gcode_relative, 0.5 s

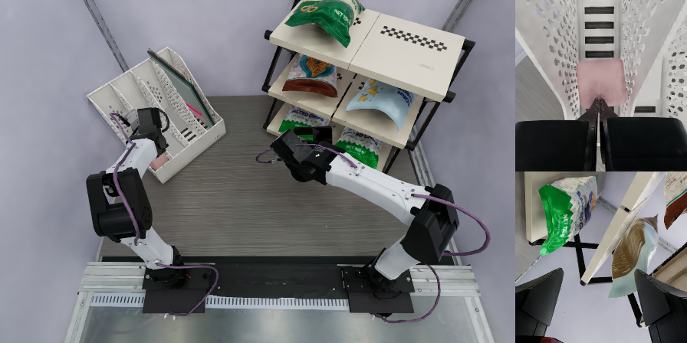R 339 -158 253, 79 -37 -50, 57 11 82, 86. L 405 430 111, 48 52 -70, 73 -68 0, 0. Camera -126 32 914, 49 3 -87, 1 -100 -2

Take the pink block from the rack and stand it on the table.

T1 G91 G1 X-34.4 Y-30.7 Z-17.5 A-2.2 B5.5 C2.4 S86.2
T2 G91 G1 X0.5 Y0.6 Z0.3
